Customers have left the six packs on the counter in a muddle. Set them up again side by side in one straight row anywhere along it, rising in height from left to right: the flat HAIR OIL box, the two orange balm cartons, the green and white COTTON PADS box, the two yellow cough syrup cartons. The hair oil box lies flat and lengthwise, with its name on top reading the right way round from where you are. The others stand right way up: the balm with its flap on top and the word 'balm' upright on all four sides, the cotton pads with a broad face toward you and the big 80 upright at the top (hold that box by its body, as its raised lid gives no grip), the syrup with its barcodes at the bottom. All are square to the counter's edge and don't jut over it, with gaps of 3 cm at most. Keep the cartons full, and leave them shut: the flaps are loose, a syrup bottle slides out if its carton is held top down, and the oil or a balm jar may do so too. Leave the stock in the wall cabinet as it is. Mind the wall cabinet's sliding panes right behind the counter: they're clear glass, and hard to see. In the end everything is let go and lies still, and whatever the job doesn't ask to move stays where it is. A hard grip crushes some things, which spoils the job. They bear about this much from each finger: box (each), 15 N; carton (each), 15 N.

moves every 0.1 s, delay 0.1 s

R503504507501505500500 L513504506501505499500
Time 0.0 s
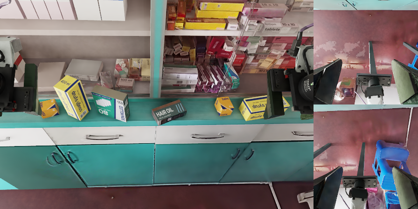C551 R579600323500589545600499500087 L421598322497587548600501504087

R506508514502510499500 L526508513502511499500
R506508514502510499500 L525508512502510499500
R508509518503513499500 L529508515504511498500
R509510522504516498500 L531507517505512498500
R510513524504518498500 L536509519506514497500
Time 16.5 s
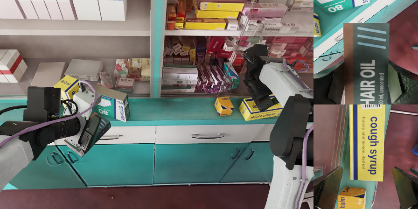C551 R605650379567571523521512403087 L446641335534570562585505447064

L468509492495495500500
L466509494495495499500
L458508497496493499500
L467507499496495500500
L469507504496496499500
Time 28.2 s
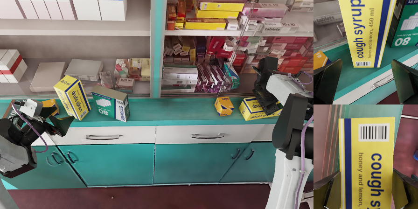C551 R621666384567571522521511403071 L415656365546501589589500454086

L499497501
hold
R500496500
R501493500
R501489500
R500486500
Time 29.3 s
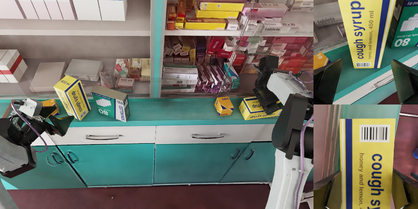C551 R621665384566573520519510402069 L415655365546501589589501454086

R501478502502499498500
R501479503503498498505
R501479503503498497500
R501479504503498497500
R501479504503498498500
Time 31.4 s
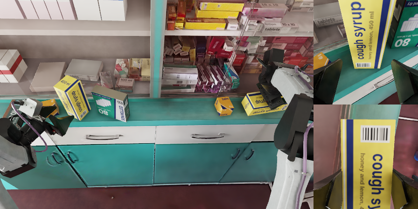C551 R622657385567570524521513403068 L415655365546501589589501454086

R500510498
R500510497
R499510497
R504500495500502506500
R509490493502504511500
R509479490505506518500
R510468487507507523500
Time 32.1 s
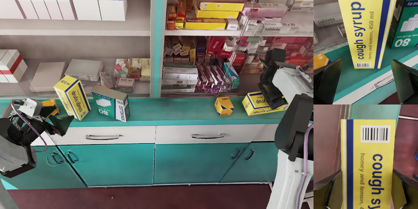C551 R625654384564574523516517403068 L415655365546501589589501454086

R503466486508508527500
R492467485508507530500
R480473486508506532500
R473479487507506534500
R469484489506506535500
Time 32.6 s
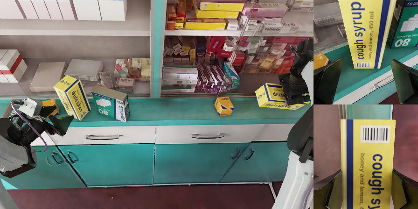C551 R630646380548584525501528404068 L415655365546501589589501454086

R469485490507506536500
R471492492506507536500
R471501491504507538500
R469502492503507539500
R468504496504507540500
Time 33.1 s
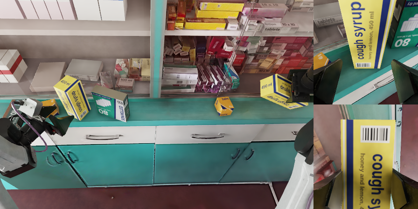C551 R628638377525592531480537409068 L415655365546501589589501454086

R466508497503507541500
R464508498503506542500
R464507500504506542500
R464504501504507543500
R465502501505507544500
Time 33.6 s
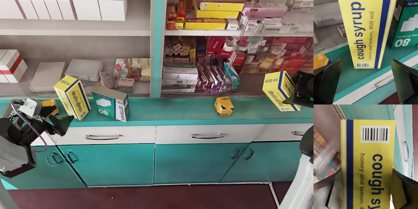C551 R625639377502593537461534415068 L415655365546501589589501454086

R464505501504507545500
R462506501504506546500
R462505502504506547500
R461504507506507547500
R463502512508508546500
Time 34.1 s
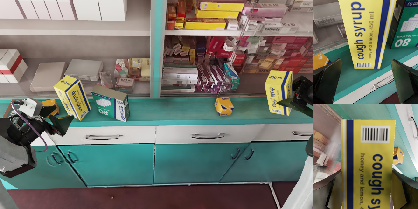C551 R621645377477589540442521421068 L415655365546501589589501454086

R464506515508507544500
R466502516509506540500
R470495516510504535500
R473496512508503531500
R475496508507501528500
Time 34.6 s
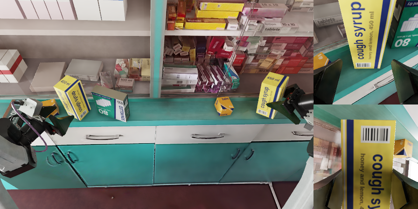C551 R618651380466582546433513427068 L415655365546501589589501454086

R475498505506499526500
R475498503505498525500
R475496502505498524500
R475498501504498524500
R475500500503498524500
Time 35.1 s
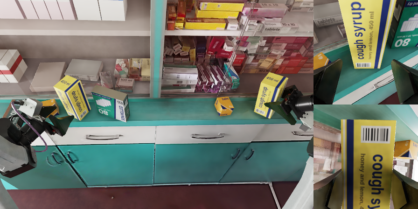C551 R618655382465580549431513429068 L415655365546501589589501454086

R475499500503497524500
R475499500504497524500
R474498500503497524500
R474497499503497524500
R474496498502497523500
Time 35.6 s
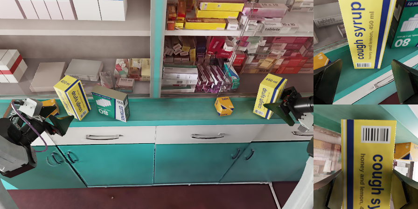C551 R618655382465579550431514429068 L415655365546501589589501454086

R474496498503497523500
R474496498502497523500
R474496498502497523500
R476496498502497522500
R477495497502497520500
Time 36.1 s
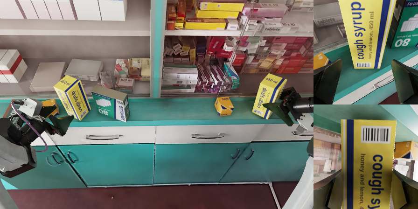C551 R617656382460576551430510430068 L415655365546501589589501454086

R480494497502497517500
R483493497502497514500
R486491498502497511500
R488491499502497509500
R490490499502497507500
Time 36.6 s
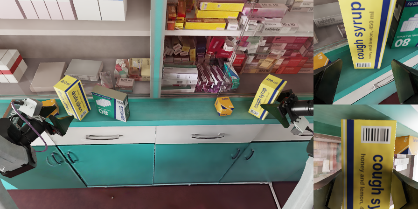C551 R614657381452572550429502429068 L415655365546501589589501454086

R493489501503498504500
R495489502503498502500
R498489503504499501500
R499490504504499500500
R500491504504499499500
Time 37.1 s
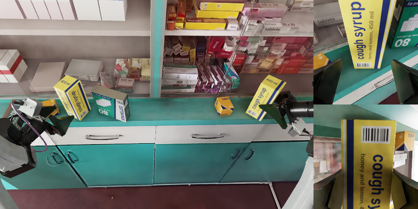C551 R613656381448570550430499429068 L415655365546501589589501454086

R501492504504499498500
R501493504503499498500
R501493504503500498500
R501493504503500498500
R501494503
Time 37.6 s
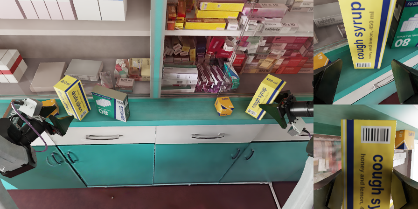C551 R612656381448569550430499428068 L415655365546501589589501454086

R502495502
R502495502
R502495502
R502495502
R502495501
R502495500
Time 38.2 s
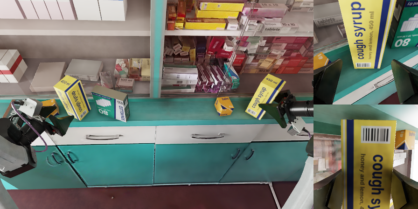C551 R612656382448569551430501428068 L415655365546501589589501454086

R501496500
R501496500
R501496500
R501496499
R501496499
R501496499
R500496499
R500496499
R501497499
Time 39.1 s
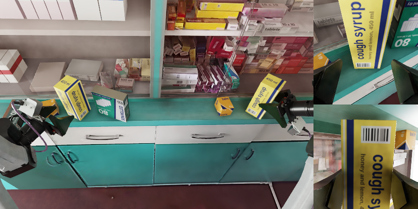C551 R612655382449569551430502428068 L415655365546501589589501454086

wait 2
R500503499
R500503499
R499505500498500501500
R500508501
R500511501
R500513501
R500513501
R500513501
R500513501498500501519
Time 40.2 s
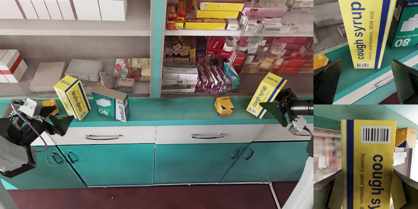C551 R613654382449569552430502428068 L415655365546501589589501454086

R500513501498500501519
R502516500496500500513
R504520498494501498500
R504522497493501498500
R502525495492501499500
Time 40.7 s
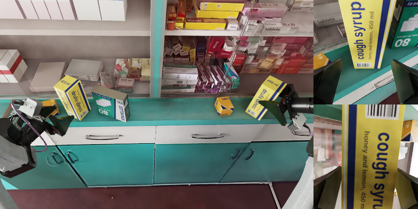C551 R612651384447565555431505428086 L415655365546501589589501454086

R505517492493502498500 L502500504
R508507489495503497500 L504500508
R513494482497505498500 L506501512500499499500
R515481476499506498500 L507502514
R523466472501508496500 L505505510
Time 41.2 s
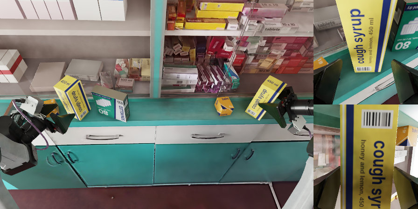C551 R613655380448568552430501429086 L417653368547500588588503453086

R528452471504509494500 L501508506498498498500
R524455474504508495500 L499510502497498498500
R520467470502505497500 L499511501497498498500
R517480466498503499500 L500511501497499498500
R512492464495498502500 L500510501497499498500
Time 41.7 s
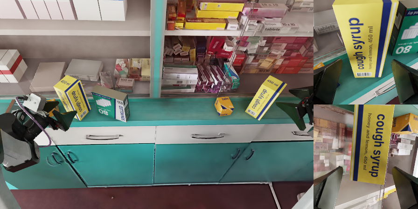C551 R624641372457567561423509436086 L417653369546499589589503454086

R507496462494494503500 L501510500498499498500
R495494471495490503500 L505508509
R486498479495487504500 L509505518
R484507485494490506500 L512500526
R487513487493493507500 L511498528
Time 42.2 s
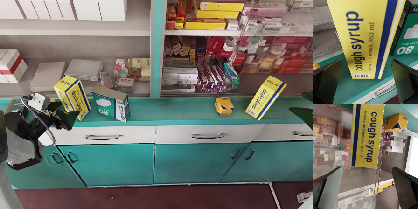C551 R626637363454569556429508430086 L421655375547500588588502453086

R489512489494496507500 L505500518
R492507492495497505500 L502503512
R493505494496498504500 L501504509
R494505495497499504500 L501503509
R495507495497499504500 L502501508
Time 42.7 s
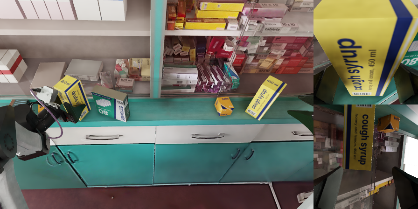C551 R625638362450569553430505428086 L423655380546500589589501454086

R496506497497500503500 L502501504499500500495
R497505498498500503500 L500501502499500500495
R498503499 L499501501500500500490
R498501499 L499499501500500500490
L499499501501500500490
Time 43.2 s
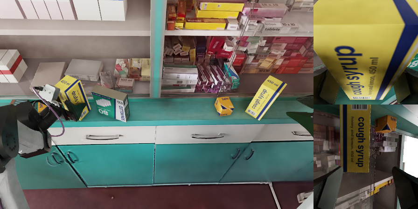C551 R624640361449569551430502428086 L423656381545501589589500455073

L499499501501500500490
L500499500501500500490
L500499500501500500490
L499498500501500501490
L499498500501500501495
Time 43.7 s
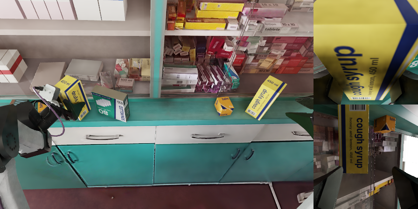C551 R624640361448569551430501428086 L423656381546501589589500454064

L499498500501500501495
L499498500501500501495
L500498500501500501505
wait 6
L500496500
L500493500
L500489500
L499486500
L499483500
L500480500
L500477500
L500474500
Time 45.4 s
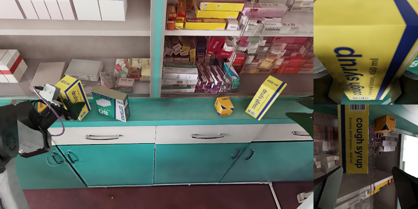C551 R624640361448569551430500428086 L423656381546503589589500454064

L500474501
L501474501
L501474501504500500500
L501474501504500500500
L500474501504500500500
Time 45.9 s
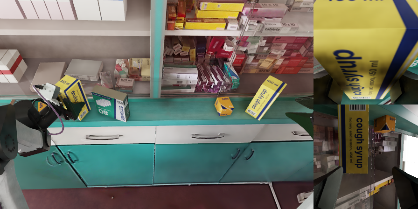C551 R624640361448569551430501428086 L423656381545504589589499455064

L500474501504500500500
L500475501505501500500
L501476501506501501500
L500477502507501502500
L500480502507501503500
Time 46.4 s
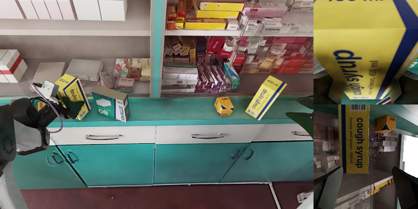C551 R624640361448569551430501428086 L423653381545505589589496455064

L500486502506501503500
L500491501504501502500
L501494501504501502500
L501495501503501502500
L501496501503501501500
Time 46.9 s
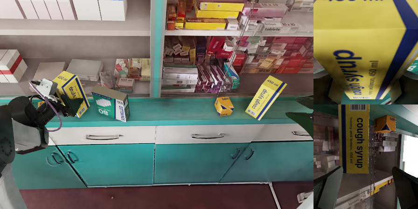C551 R624640361448569551430501428086 L423650381545502589589499455064

hold
hold
hold
L500503500
L500503500
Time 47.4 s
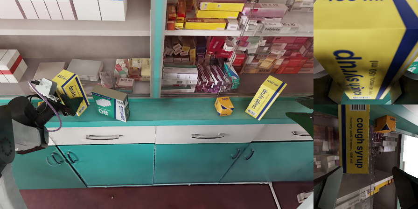C551 R624640361448569551430501428086 L423649381546500589589501454064

L500503500
L500503500
L500503500
L500503500
L499503500
L497494491500498501500
L495486482501497502500
L497481468500496502500
L496474461501494503500
L495477466502495504500
L503484468500494503500
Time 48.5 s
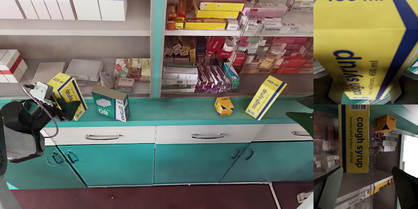C551 R624640361448569551430501428086 L424641369543499590590502457064

L511493467498493502500
L514499469497493501500
L520498474497492501500
L526498479497492501500
L530500478496491500500
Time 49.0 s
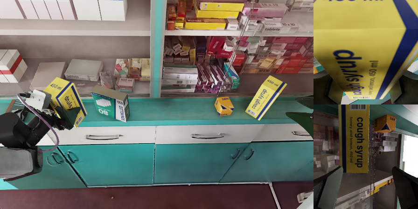C551 R624640361448569551430501428086 L431637358539499592592503461064

L532504480496491500500
L529507483496489499500
L528509486496488499500
L516510490495488499500
L515507492496488499500
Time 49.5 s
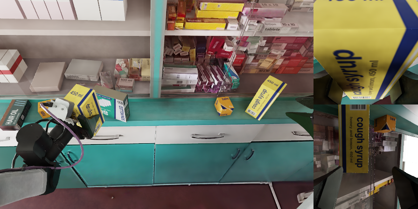C551 R624640361448569551430501428086 L450636350538501592592502462064

L517505492497488499500
L523505490497487499500
L519506491497490499500
L517506492497489499500
L516507494497487499500
